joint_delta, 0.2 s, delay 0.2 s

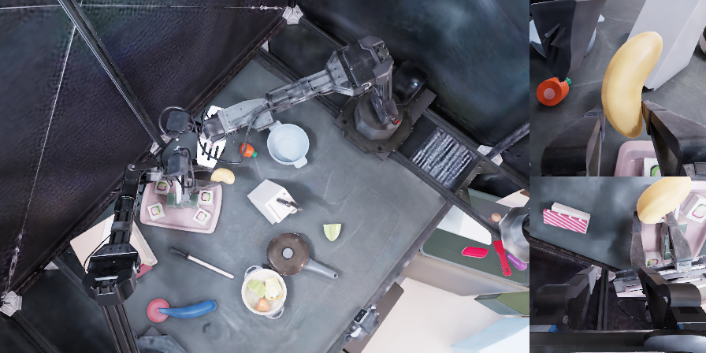R joints -30 14 -7 -12 63 36, 270 -49 171, 32 19 -93, -49 87 1, 46. L joints 48 43 -12 -72 80 118, 222 -22 90, -67 -66 -34, -71 70 3, 29. Camera -121 151 1301, 19 -21 -96, -75 -66 -1

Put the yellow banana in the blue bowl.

R500500500500500500501 L488531459455537520481
